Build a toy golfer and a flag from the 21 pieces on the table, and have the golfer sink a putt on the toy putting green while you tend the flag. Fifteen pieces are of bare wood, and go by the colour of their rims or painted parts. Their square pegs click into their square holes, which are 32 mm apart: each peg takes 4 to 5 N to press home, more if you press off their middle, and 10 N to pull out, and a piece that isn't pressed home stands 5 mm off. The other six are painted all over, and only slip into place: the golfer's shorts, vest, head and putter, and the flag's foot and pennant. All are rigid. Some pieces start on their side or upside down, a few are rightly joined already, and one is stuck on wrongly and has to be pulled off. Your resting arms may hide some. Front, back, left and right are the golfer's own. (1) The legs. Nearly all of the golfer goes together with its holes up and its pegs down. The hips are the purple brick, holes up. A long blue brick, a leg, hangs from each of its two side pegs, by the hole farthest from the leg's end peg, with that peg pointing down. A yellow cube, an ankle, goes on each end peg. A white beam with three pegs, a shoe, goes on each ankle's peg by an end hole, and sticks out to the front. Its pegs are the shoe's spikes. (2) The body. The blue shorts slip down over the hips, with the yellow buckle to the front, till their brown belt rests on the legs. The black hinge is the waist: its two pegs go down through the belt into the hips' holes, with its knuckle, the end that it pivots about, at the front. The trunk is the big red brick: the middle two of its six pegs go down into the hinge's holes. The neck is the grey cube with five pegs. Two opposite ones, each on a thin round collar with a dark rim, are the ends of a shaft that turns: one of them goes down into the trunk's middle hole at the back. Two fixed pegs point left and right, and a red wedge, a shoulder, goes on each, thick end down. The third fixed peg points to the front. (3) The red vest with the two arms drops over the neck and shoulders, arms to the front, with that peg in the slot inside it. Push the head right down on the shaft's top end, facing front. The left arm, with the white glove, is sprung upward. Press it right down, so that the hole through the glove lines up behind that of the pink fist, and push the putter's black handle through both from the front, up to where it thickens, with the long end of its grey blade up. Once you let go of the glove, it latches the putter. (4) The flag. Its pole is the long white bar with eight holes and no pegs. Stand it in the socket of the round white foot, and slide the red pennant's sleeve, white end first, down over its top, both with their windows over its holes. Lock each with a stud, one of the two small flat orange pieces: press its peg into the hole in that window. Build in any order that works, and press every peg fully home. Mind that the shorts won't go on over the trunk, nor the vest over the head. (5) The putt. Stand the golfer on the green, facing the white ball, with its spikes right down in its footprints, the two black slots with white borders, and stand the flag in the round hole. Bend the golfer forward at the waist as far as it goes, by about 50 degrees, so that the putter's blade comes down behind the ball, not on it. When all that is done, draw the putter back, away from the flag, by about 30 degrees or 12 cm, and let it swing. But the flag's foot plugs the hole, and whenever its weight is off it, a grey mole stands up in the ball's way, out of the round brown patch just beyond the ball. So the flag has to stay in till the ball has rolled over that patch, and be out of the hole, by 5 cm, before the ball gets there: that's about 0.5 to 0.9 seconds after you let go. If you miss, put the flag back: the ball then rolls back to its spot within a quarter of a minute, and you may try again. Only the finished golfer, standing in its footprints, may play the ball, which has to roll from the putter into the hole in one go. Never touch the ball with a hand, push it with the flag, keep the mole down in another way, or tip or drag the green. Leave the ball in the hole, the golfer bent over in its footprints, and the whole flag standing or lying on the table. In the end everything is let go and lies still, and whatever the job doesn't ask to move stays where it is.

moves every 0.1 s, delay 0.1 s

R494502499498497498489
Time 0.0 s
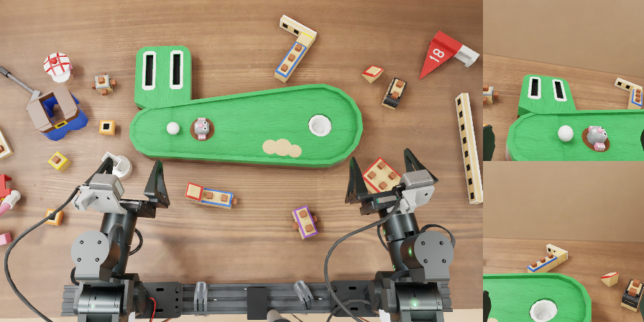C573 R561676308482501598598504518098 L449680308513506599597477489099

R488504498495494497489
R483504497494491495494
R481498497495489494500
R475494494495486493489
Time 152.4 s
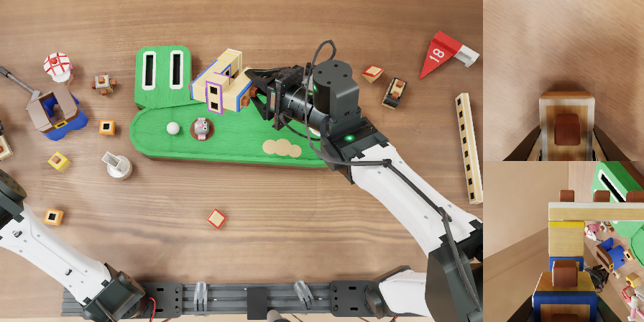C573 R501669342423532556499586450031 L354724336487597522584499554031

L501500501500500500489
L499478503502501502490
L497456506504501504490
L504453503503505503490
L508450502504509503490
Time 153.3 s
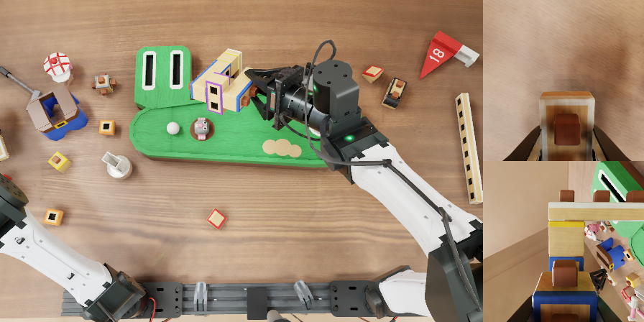C573 R501669342423532556499586450031 L360714331491597521591499542031

L529459492504530503490
L529459493505531503490
L529460494506531504490
L531461494506532504490
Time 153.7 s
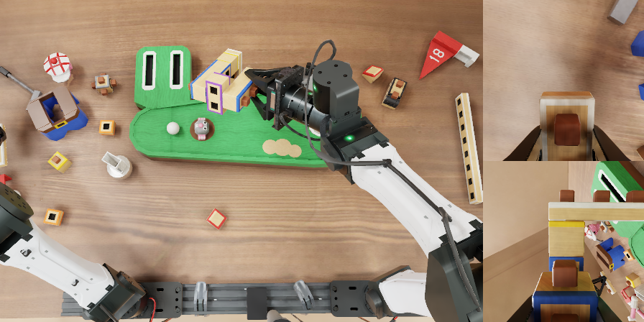C573 R501669342423532556499586450031 L368707327497597523598499518031

L532466494505532504490
L532471495506532504490
L532477494506532503490
L532480492505531503490
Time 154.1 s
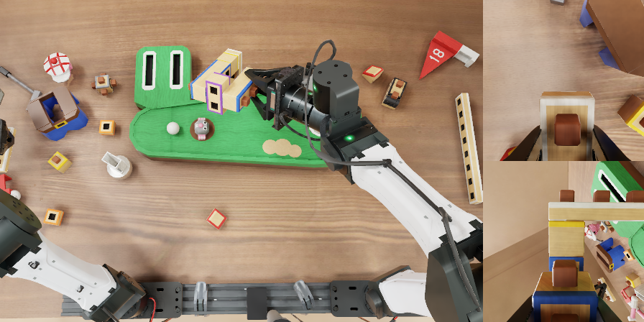C573 R501669342423532556499586450031 L376702323502597524600500490031

L531482492505531503490
L531483492506531503490
L531484492506531502490
L531484491506531502490
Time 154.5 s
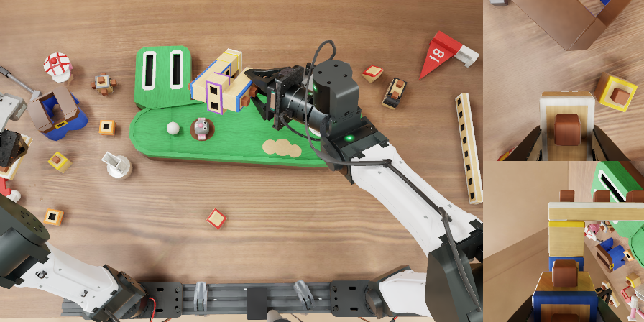C573 R501669342423532556499586450031 L385702319508597522593500464031

L527487493506528502490
L524490495506525502490
L518496498505519501490
L513499500504514500490
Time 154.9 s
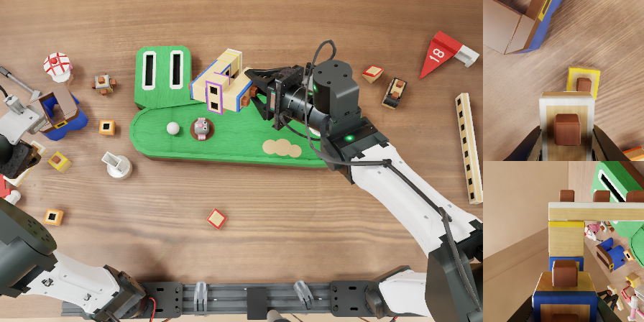C573 R501669342423532556499586450031 L391704315513597519583500444031

L509499502504510500490
L506498504505507500490
L506499504504505499490
L506499504504504499490
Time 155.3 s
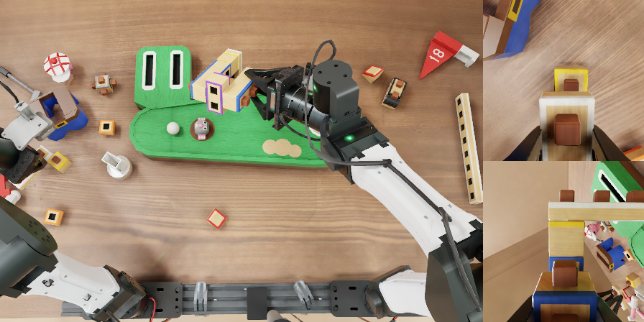C573 R501669342423532556499586450031 L392706315514597519580500440031

L505501505504504499490
L506502504503504498490
L506502504503504498490
L506501504503503498490
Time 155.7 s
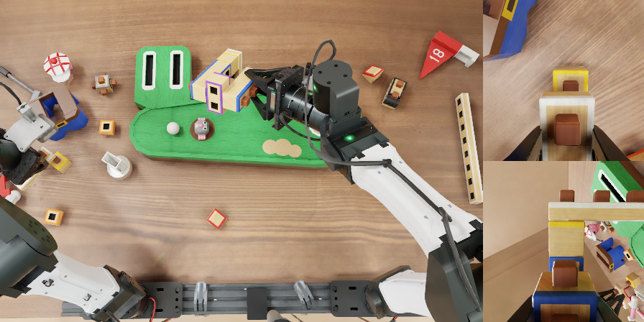C573 R501669342423532556499586450031 L392708315514597519580500440031

L506499504503503498490
L505497504503503498490
L505497504503503498490
L505497504503503498490
L505497504503503498490
L505497504503503498490
L505497504503503498490
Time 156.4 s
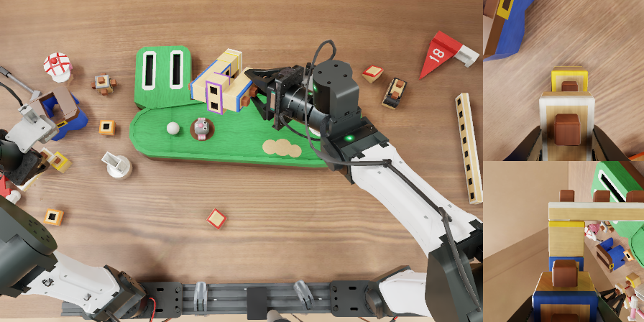C573 R501669342423532556499586450031 L393709315514597519579500439031

L504497504502503498490
L503497503
L502498502
L501497503
